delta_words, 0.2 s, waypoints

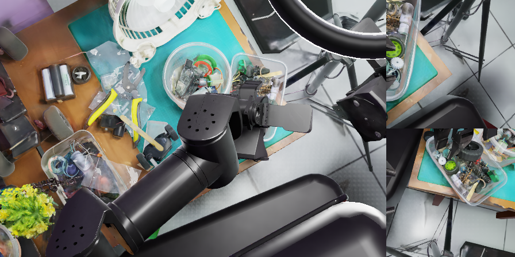R 283 1086 248, -34 94 6, 72 22 66, 33. L 135 1179 238, 37 92 13, -10 18 -98, 28. Camera 1246, 0 98 18, 100 0 0

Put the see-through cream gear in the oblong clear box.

R right 0 tipaway 0 open 1 L left 37 up 93 near 13 tipaway 0 open 1
